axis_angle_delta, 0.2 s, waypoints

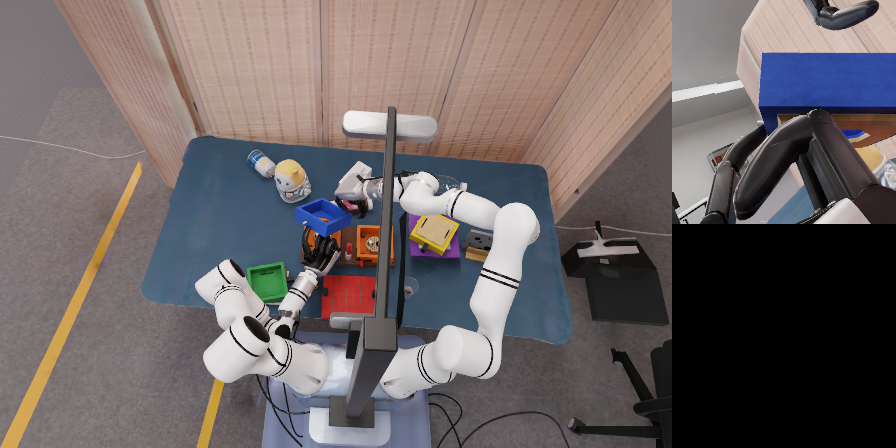R 419 3 301, -37 3 -93, 58 79 -21, 30, tips -17 92 123, -33 117 147, -32 73 91, -46 74 76, -62 80 65. L 401 119 254, 77 45 45, 64 -59 -50, 31, tips 17 90 118, 41 118 147, 35 74 84, 48 75 70, 64 78 60. Camera -183 38 1301, 49 1 -87, 4 -100 1

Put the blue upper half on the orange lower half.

right position: 1.6 3.4 0.6; rotation: -0.06 -0.91 0.41 2.6; gripper: 3.8; thumb: 0.0 0.0 0.0; index: 0.0 0.0 0.0; middle: 0.0 0.0 0.0
left position: 0.4 -0.3 -0.3; rotation: 0.95 0.24 0.21 1.0; gripper: 0.0; thumb: 0.0 0.0 0.0; index: 0.0 0.1 0.0; little: 0.0 0.0 0.0
